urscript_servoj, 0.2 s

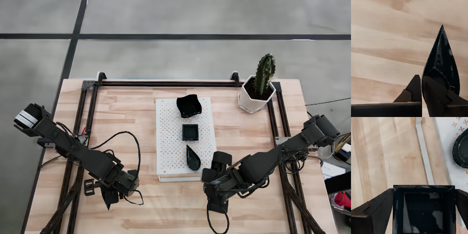R joints 29 101 90 -60 16 35, -150 -89 188, 10 41 -91, 99 -16 4, 60. L joints -30 89 61 -64 14 45, -169 258 110, -21 11 -97, -22 96 15, 1. Camera -305 24 1040, 43 0 -90, 1 -100 0
servoj([0.5080, 1.7615, 1.5690, -1.0546, 0.2844, 0.6159]) # right
rq_move(62) # right
servoj([-0.5261, 1.5454, 1.0702, -1.1096, 0.2478, 0.7934]) # left
rq_move(251) # left

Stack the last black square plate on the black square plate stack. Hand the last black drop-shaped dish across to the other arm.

servoj([0.4764, 1.7571, 1.5991, -1.0800, 0.2738, 0.5836]) # right
rq_move(96) # right
servoj([-0.5099, 1.5249, 1.0717, -1.0985, 0.2364, 0.7189]) # left
rq_move(255) # left
